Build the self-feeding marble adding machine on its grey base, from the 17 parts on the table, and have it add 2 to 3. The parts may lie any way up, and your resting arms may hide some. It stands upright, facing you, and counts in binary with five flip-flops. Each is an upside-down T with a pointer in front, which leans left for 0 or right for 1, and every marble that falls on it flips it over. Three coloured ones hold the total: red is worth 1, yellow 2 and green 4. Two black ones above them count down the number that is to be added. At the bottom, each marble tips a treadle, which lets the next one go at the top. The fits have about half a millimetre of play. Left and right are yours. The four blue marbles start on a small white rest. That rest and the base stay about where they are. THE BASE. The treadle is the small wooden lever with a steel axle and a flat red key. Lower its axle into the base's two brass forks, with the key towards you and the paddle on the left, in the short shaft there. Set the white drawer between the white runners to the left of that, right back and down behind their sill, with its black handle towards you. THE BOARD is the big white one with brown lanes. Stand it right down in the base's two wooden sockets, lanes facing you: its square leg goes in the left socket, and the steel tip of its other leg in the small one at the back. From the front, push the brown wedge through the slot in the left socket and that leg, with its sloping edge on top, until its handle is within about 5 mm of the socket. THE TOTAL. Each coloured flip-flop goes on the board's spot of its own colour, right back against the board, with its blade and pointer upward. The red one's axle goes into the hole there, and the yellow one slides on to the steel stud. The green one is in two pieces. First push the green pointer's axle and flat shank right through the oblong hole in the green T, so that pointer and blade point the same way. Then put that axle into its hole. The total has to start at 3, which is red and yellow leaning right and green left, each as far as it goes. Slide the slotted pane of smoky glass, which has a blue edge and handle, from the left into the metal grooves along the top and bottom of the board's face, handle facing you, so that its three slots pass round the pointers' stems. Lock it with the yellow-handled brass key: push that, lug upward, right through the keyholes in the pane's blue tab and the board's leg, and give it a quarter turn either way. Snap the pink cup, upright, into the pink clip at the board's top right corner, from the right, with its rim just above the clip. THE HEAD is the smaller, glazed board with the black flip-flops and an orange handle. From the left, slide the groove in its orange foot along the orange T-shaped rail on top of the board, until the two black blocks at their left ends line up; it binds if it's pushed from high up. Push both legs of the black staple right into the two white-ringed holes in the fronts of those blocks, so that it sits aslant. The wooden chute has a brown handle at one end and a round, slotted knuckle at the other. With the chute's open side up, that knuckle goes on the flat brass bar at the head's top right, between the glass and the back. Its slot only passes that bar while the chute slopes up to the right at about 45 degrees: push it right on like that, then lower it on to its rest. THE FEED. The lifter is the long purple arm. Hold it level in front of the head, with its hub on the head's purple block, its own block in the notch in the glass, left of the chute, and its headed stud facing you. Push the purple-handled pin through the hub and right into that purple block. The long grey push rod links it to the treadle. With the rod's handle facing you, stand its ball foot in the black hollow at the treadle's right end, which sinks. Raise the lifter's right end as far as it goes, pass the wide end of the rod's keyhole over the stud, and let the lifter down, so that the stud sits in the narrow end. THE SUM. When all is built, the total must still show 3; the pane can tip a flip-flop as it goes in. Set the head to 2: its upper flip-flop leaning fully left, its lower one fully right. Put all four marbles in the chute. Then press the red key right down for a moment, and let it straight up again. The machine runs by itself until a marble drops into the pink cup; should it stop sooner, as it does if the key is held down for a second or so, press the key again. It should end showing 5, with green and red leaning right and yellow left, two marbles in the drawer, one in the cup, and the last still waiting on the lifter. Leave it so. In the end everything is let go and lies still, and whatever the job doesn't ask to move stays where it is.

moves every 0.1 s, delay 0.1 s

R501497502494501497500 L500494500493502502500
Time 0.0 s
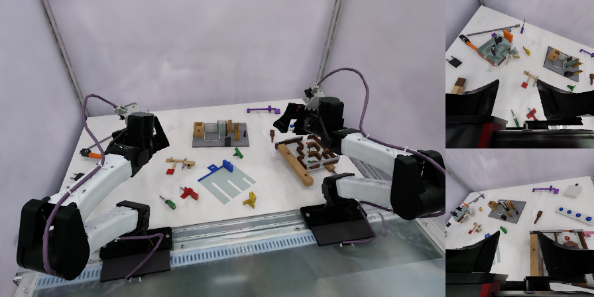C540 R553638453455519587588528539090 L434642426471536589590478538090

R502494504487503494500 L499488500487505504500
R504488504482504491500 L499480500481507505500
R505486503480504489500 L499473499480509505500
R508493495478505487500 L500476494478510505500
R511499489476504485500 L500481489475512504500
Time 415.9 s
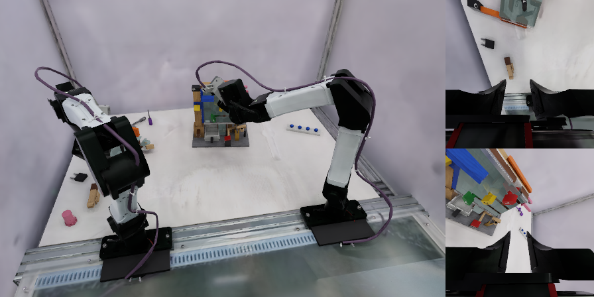C540 R517628467497525597565427521036 L399645407490590542599508506056

R542502491492502516500 L484522471479505498500
R541501491492502518500 L484522468479506498500
R536504492492501515500 L485518471481506498500
R539503492491501516500 L483520468479506497500
R539503491491501517500 L482520468478506497500
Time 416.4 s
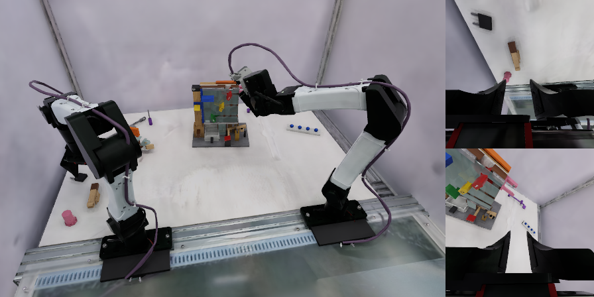C540 R533625465496531595580444522036 L391654398492598521600508501056

R534507491491500514500 L485516471480506497500
R535506490491500515500 L482518471480505498500
R534506489490500517500 L479519472480506500500
R530509490491499514500 L479516475483505500500
R534507488490500516500 L480518473481505499500
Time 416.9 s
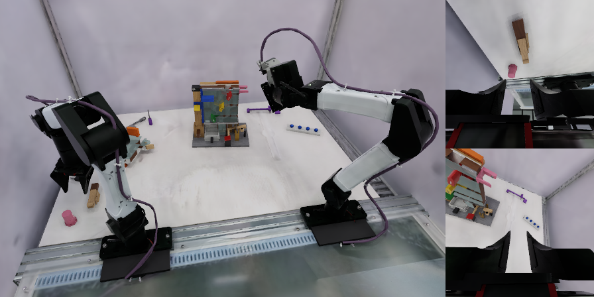C540 R549622463493538592591464521036 L383662390494600499600506496056

R532506486490499517500 L482518471481505499500
R526508487491498515500 L486515474483505498500
R522502487493498515500 L492511477485505497500
R512499488495496513500 L499506480488504496500
R509498490496495512500 L503504483490503495500
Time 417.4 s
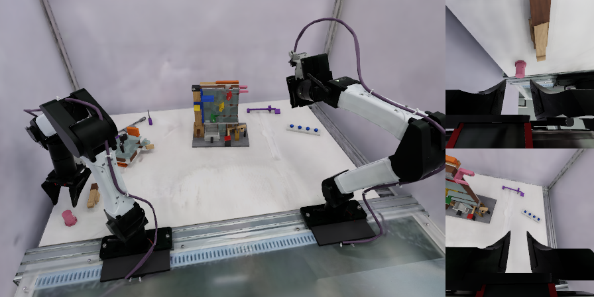C540 R561620460489542590596483520036 L376668384492598484599506492056

R509494492498496511500 L505504484491502495500
R506490494499496510500 L506504484491502494500
R501490496500496507500 L507503486492502495500
R500491497501496506500 L508502488493502495500
R501493497501497505500 L508501489495501495500
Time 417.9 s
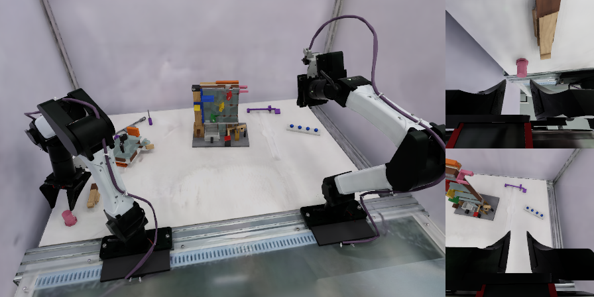C540 R566618458484545588598493521036 L375669382492598479599506490056

R505495496501498505500 L509501490495501494500
R506495496501498505500 L509501490495501494500
R506495496501498505500 L509501490495501494500
R503496497501498504500 L509501490495501495500
R500497498502497503500 L508500492496501496500
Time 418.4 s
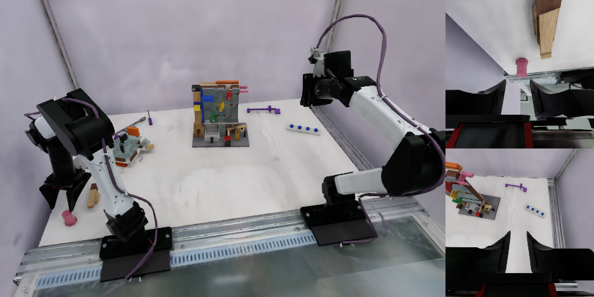C540 R569618457483545588598498520036 L376670381494597477599504490056

R497497499502497502500 L506500494497500497500
R498497500502498501500 L505500496
R498498501 L503501498
R498498501 L502501499
R499498501
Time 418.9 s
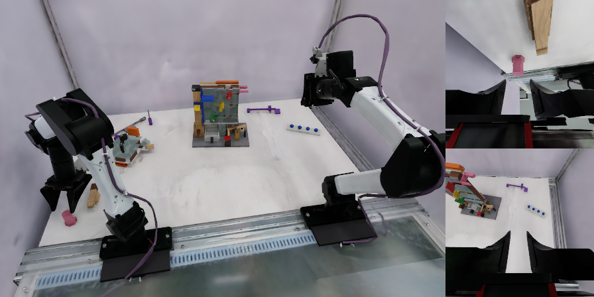C540 R569617456482545588598499521036 L377669379496597475599501489056

R499498501
R499498501
R500499502
R500499502
R500500502
hold
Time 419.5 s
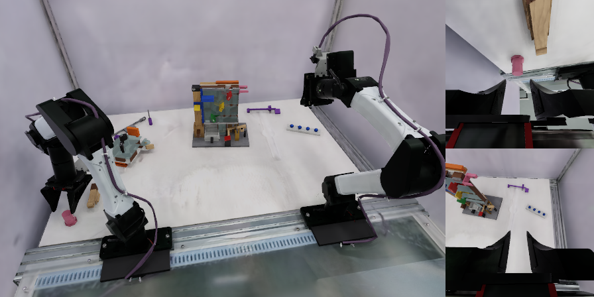C540 R568617456481544588598499522036 L378669379497597475599500489056

hold
hold
hold
hold
L499508499501502500500
L499515498501503500500
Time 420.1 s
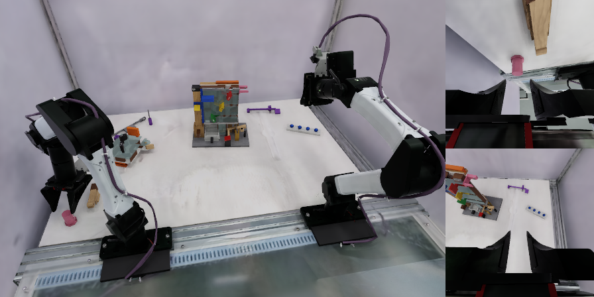C540 R568617456481543588598499522036 L378670379497597475599500489056

L498516498501504500500
L496516500502504501500
L493514502502503502500
L494513502502502502500
L494510502
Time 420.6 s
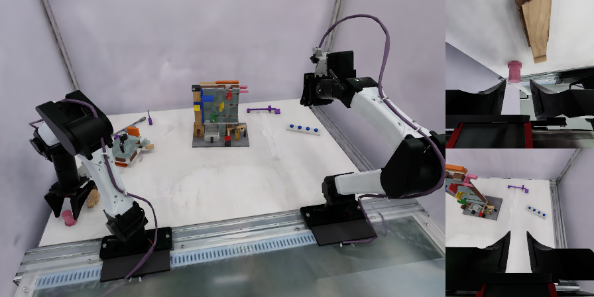C540 R568617456481543588598499522036 L379676378497597474599500488056

L494509502
L494508502
L495508501
L496507501
L496507501
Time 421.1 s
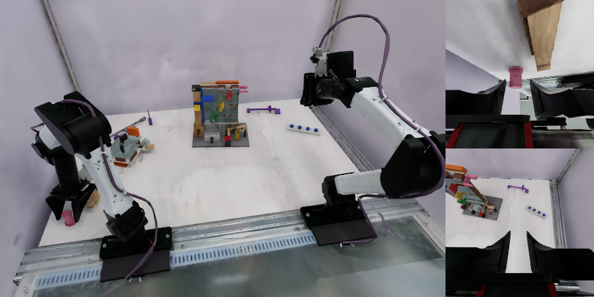C540 R568617456481543588598499522036 L378678378497597475599500488056

L496505501
L496503501
L496501501
L496501501
L497501501
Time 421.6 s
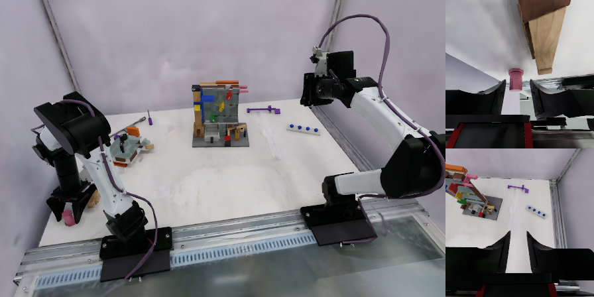C540 R568617456481543588598499522036 L378680378496597475599501488056

L497501501
L497500501
L498500501
L499500501500501500460
L499500501500501500460
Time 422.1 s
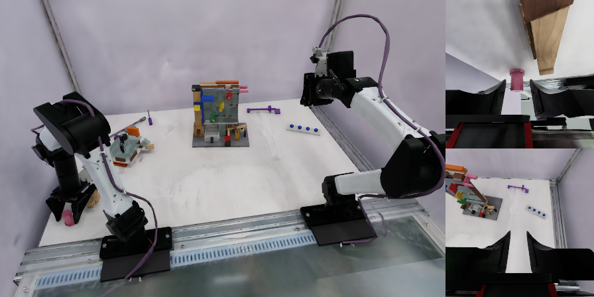C540 R568617456481543588598499522036 L378680378496597476599501486045

L499499501500501500460
L499499501500500500474
L500499501500500500474
L500499501500500500474
R503503488501500501500 L499484503500500502490
R506506475503500501500 L498470505500500503490
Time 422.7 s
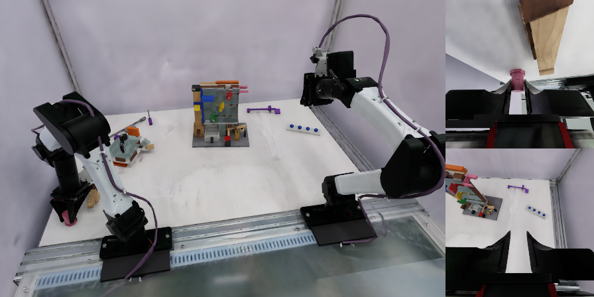C540 R568617456481543588598499522036 L378680378496597476599501486027

R506506473504500501500 L497466505500500504490
R507499469507500502500 L497459514502501508490
R506496470508499502500 L499456522502503512490
R506500471507499502500 L502458524502503512490
R505499472508499502500 L500463528504502514490
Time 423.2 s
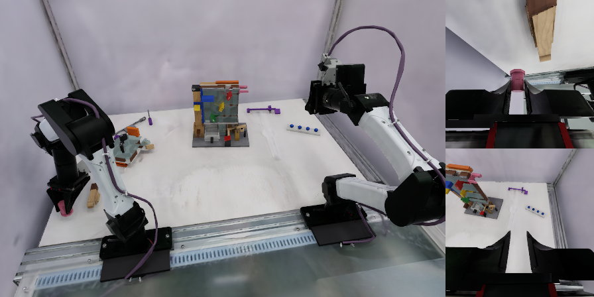C540 R571617446480534592598499521036 L376670382489597476598507482027

R504493475509499502500 L499469527506500515490
R502495483506499501500 L498472529507500516490
R500500491 L497473532508501517490
R499505496 L498468537511501519490
R499507498 L500465541513501520490
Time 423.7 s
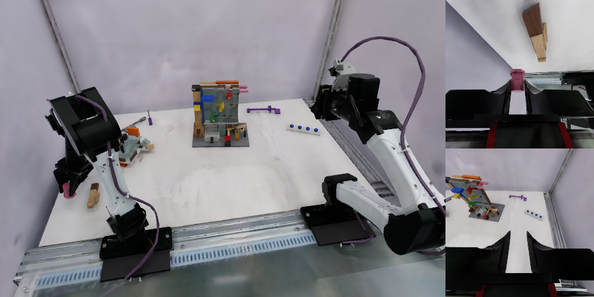C540 R573613439479522595598499521036 L377662394473595481594522475027

R500506498 L502463543515501520490
R500505498 L506461542516501519490
R500504498 L508461541517500518490
R499503498 L510460540518500518490
R499501499 L513459539520500517490
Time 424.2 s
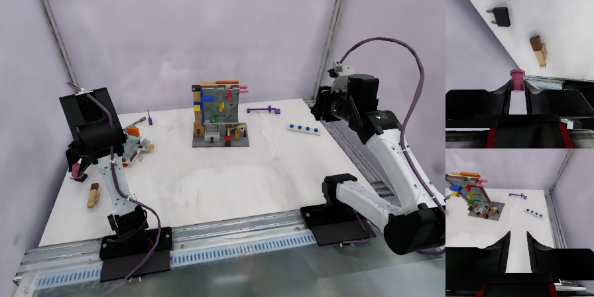C540 R573615439480523595598499521036 L381654407458591493588538471027

L515458538521500516490
L517457537522499515490
L519456537523499514490
L521456535525499513490
L522456533525499511490
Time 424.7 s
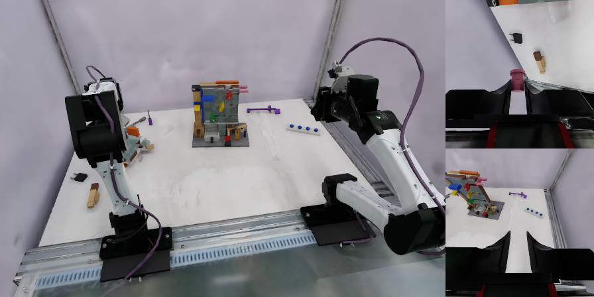C540 R573615438480524595598499521036 L389644419446584510579555472027

L524454530526499510490
L525453530527499508490
L526454528528499507490
L529456527528499506490
L531458528529499504490
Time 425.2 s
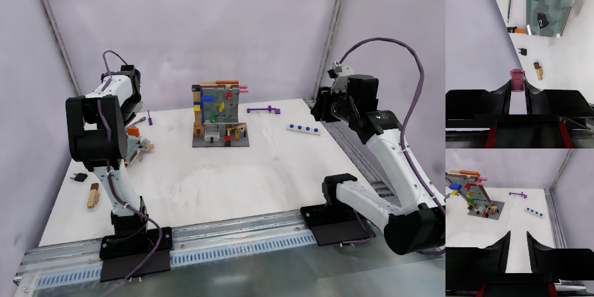C540 R573615438479524595598499521036 L401634429441575529573565479027

L532459529529499503490
L529470531526498502490
L526479532524497501490
L524488534521497500490
L525495537519497499490
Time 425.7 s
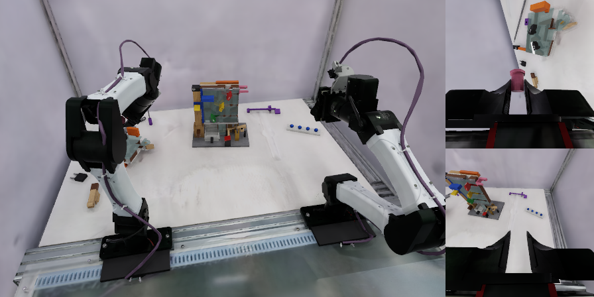C540 R573615438479524595598499521036 L413628438440566546570571489027

L530498538519498498490
L534496539521498498490
L537494539523499497490
L528490532521498497490
L529491530521497496490
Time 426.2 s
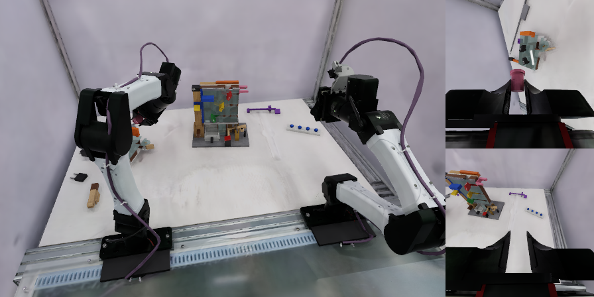C540 R573615438479524595598499521036 L425633448443562554570571493027

L532493528520497495490
L539495530521498495490
L533493526519498495490
L533492525520498494490
L535491524521498493490
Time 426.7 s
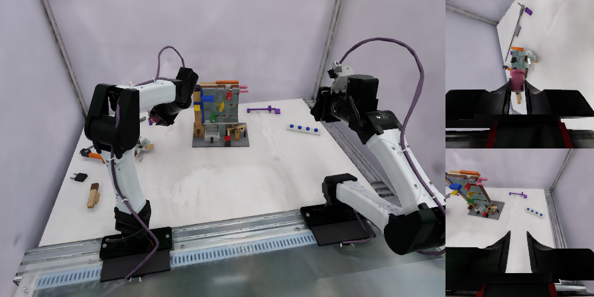C540 R573615438479524595598499521036 L437637456446557562571570499027

L542493525522499493490
L536494522519499493490
L536495520518498493490
L537495518518498492490
L543496518520498491490
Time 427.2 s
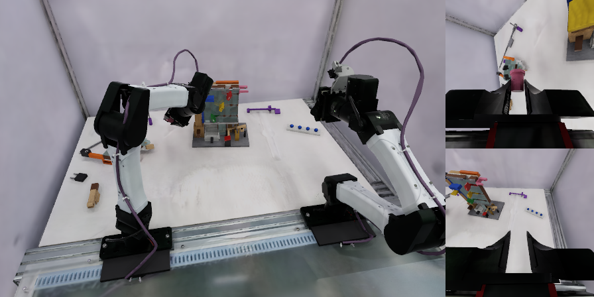C540 R573615438479524595598499521036 L450641461450551570574567504027

L539493516518499491490
L539493514519498490490
L539493513519498489490
L545495513520498489490
L539494511517499490490
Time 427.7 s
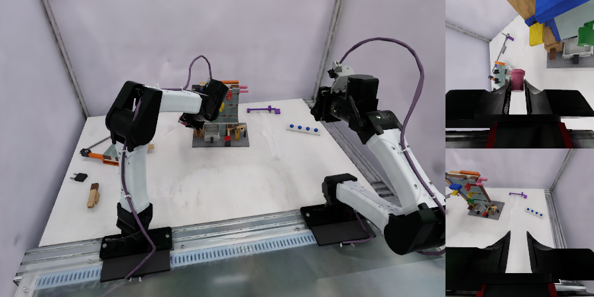C540 R573615438479524595598499521036 L465645463455546577578562508027

L539495509517499489490
L540493508518498488490
L546494506519499487490
L540495505516499489490
L540495503516499488490
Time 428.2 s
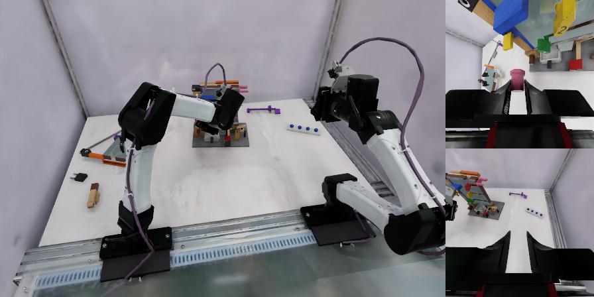C540 R573615438479524595598499521036 L480650463462542583582557509027

L539494502516498486490
L545496501517499485490
L539495501515499487490
L541495499515499486490
L540494497516499485490
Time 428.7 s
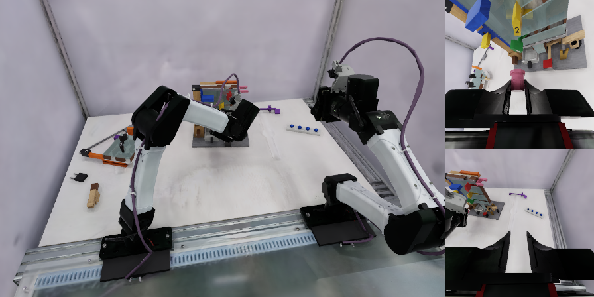C540 R573615438479524595598499521036 L492655460468538587586551510027

L545495495517499483490
L539493496515499485490
L538496493514499485490
L537496492513499484490
L542497488514499483490
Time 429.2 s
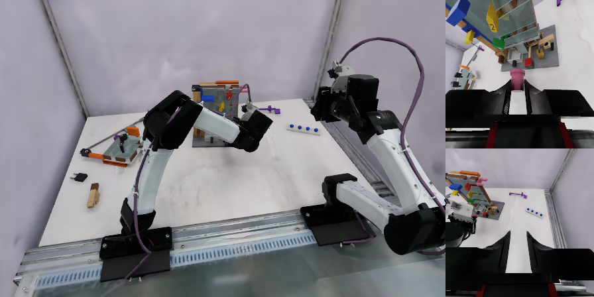C540 R573615438479524595598499521036 L504659457473533591590542511027

L537496490512499485490
L538496488512500484490
L537495487513499482490
L541496484514500481490
L535495486512499483490
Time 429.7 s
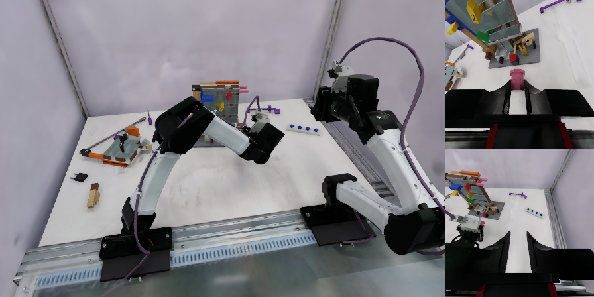C540 R573615438479524595598499521036 L516663451480528594594533510027

L534498483511500483490
L532497483510499483490
L532497482510499482490
L531498482509500483490
L528495484509500484490
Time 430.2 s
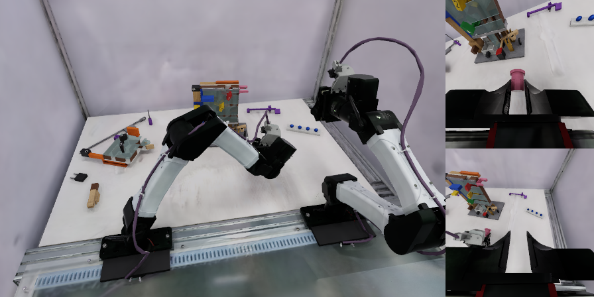C540 R573615438479524595598499521036 L527668443487524596597523507027

L522491488508499484490
L518489490507498485490
L515490491506498487490
L513492492506499489490
L513493493505499490490
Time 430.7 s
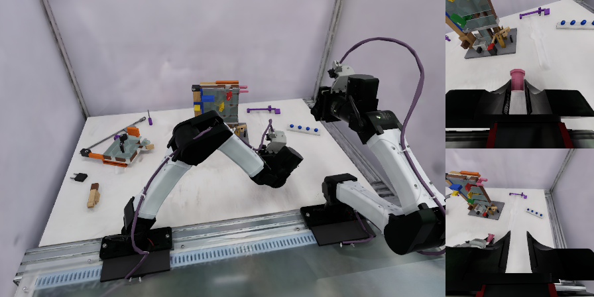C540 R573615438479524595598499521036 L534670438492521597599514505027

L512493493505499490490
L511493492505499491490
L510493492504499491490
L508493494504498491490
L506493496504498492490
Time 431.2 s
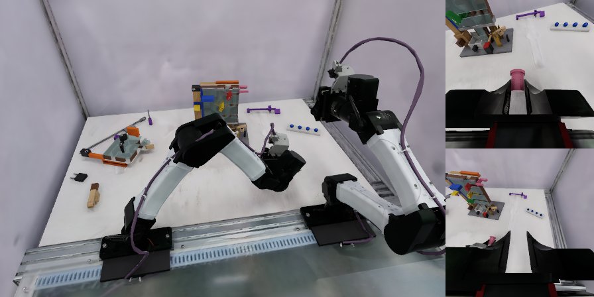C540 R573615438479524595598499521036 L536670436494520598599511504027

L504493499504498493490
L504493499503498494490
L503493499503498494490
L502494499503498495490
L502494499503498495490
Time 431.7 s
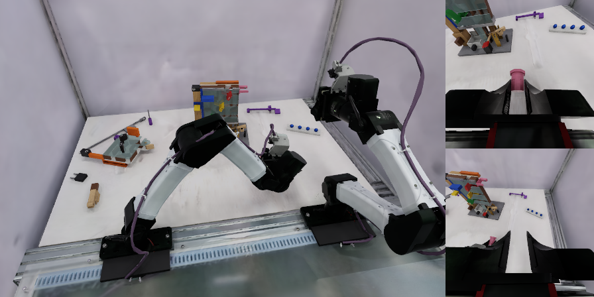C540 R573615438479524595598499521036 L537669435494519598600508505027

L502495498502499496490
L502498499501499497490
hold
hold
L503503496500501499490
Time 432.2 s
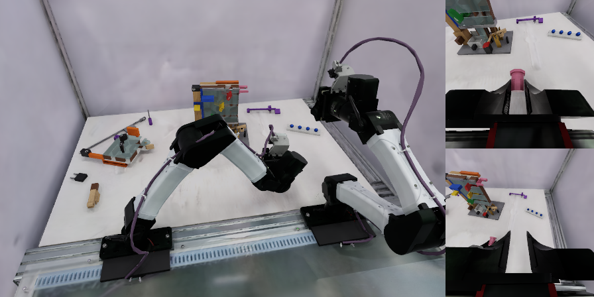C540 R573615438479524595598499521036 L538668435493517598600504506027

L506505493
L508507491501502498490
L508508490
L507506492501501497490
L505505494
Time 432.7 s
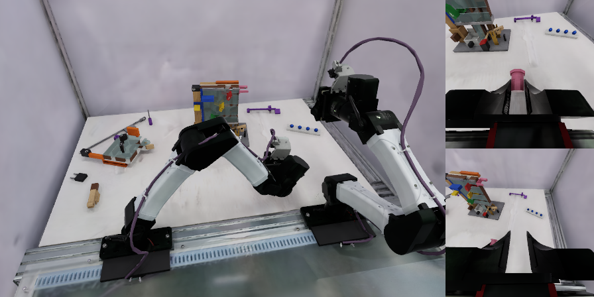C540 R573615438479524595598499521036 L540670432496516599600502504027

L505504495501501497490
L506505494
L505503496
L503502497
hold
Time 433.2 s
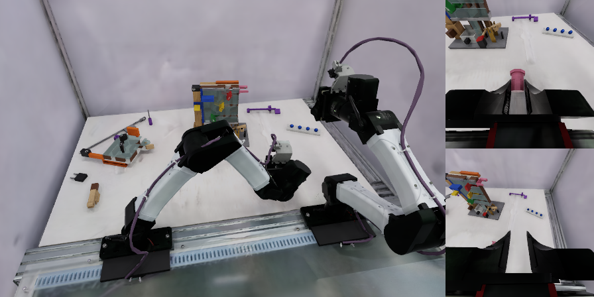C540 R573615438479524595598499521036 L542672430497516599600499504027

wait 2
L501504499
L502508497500500499490
L503510497
L504510496
L504508496500501499490
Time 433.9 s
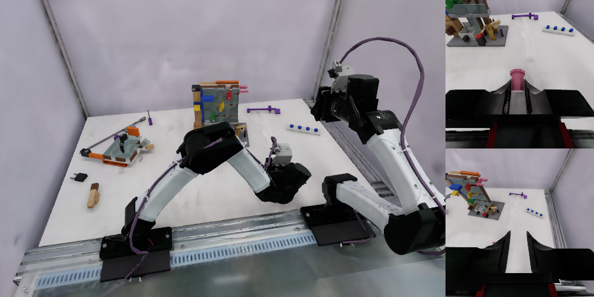C540 R573615438479524595598499521036 L542675429497516599600499504027

L505506497
L505505497501501497490
L504503498
L503501499
hold
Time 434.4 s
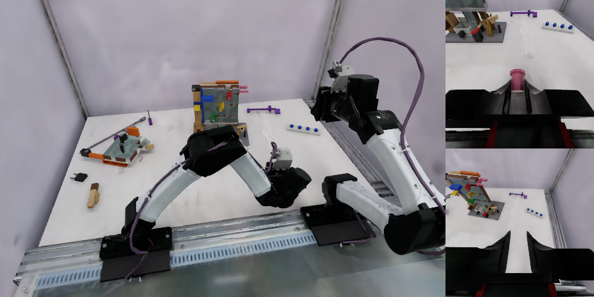C540 R573615438479524595598499521036 L543677428498515599600497503027

hold
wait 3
L500503499
L500505499
L500507499
L500509499
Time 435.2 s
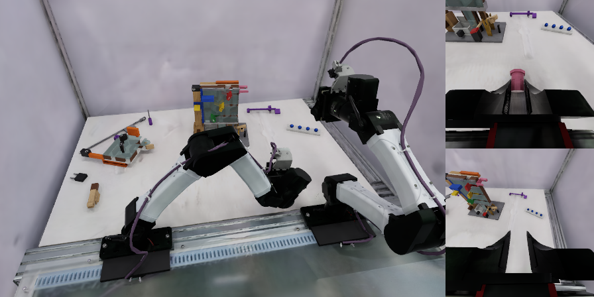C540 R573615438479524595598499521036 L543677428498515599600496503027

L500509500
L500508500
L500505500
L500502500
hold
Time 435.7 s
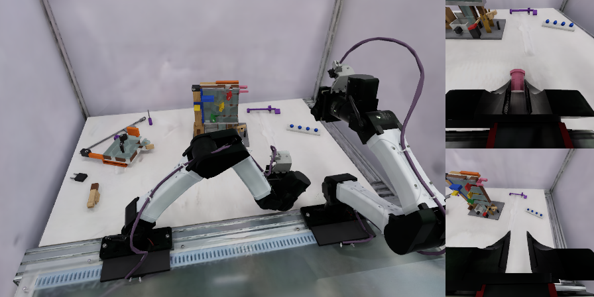C540 R573615438479524595598499521036 L543680428498515599600496503027

hold
L499501500500500501528
L499501500500500501528
L499501500500500501526
hold
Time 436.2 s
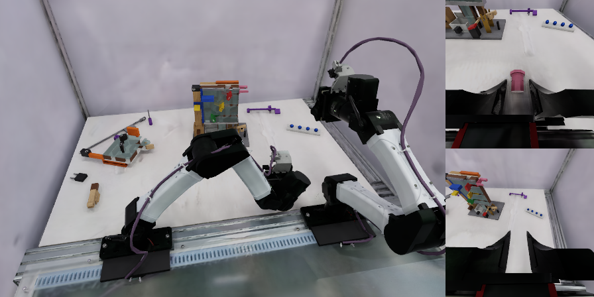C540 R573615438479524595598499521036 L544680428498515599600496503054

hold
hold
hold
L499489498
L498476496
L498469493500500500500
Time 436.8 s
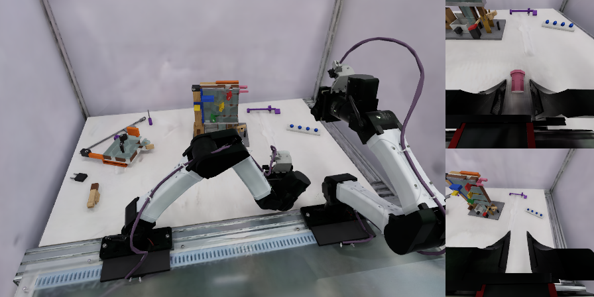C540 R573615438479524595598499521036 L543680428498515599600498503054

L499461491
L500462492501500497500
L501470493500499496500
L500480496500499497500
L499485498
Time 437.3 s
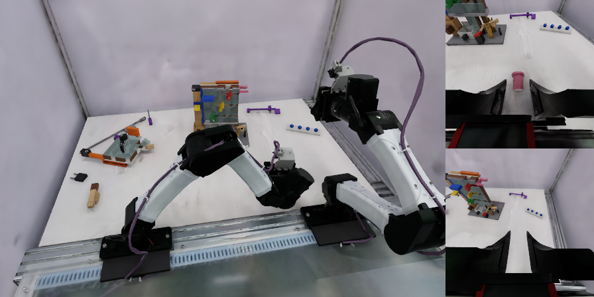C540 R573615438479524595598499521036 L543675425498515599600501502054

L501483500500499496500
L502482501501499495500
L503481501501499494500
L504480501501500494500
L504481501501500494500
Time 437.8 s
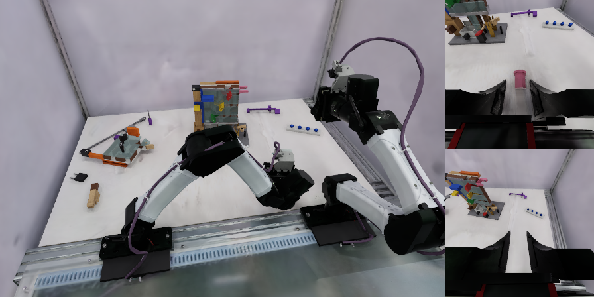C540 R573615438479524595598499521036 L542675425497516599600502502054

L503483501501500495500
L502490501500500497500
hold
L500503500
L500504500
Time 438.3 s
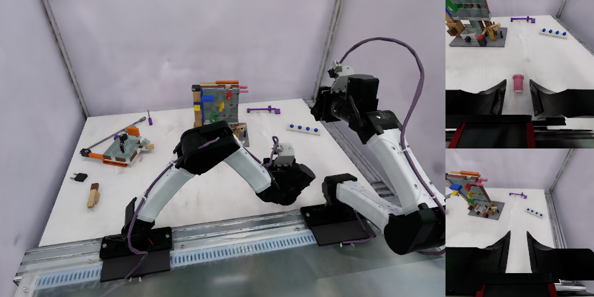C540 R573615438479524595598499521036 L543669425498515599600496503054

L501503500
L501503500
L501503500
L501503500
L500503500
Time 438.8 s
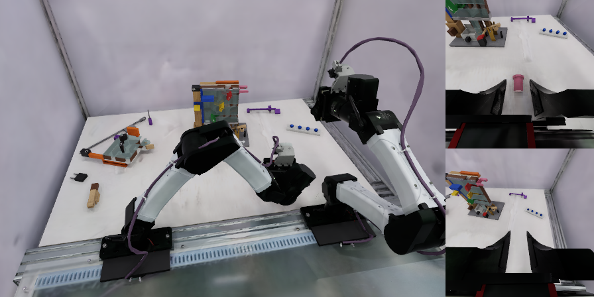C540 R573615438479524595598499521036 L543669425498515599600497503054

L500503500
L500504500
L500503500
L500504500
L500504500
L500503500
L500503500
L500503500
L492495509498500502500
L484487519496500504500
L480483522495500505500
L475471526495499504500
L473461526496499503500
L473457523496500503500
R497505500496501501500 L470459521495501503500
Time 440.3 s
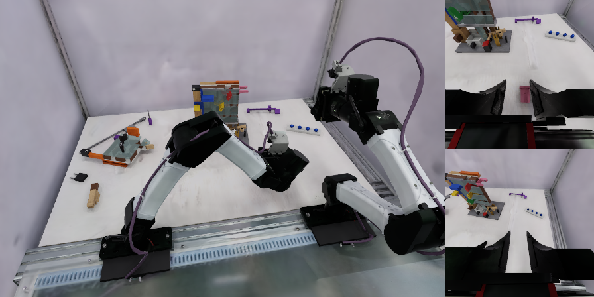C540 R573615438479524595598499521036 L538664433495520598600499505054

R494510499492501502500 L467463520495501504500
R492514499488502502500 L465466519494501505500
R493521497485505501520 L464468517494501505500
R494528495482506500520 L463468514494501505500
R495532493481507499514 L462469513495501504500
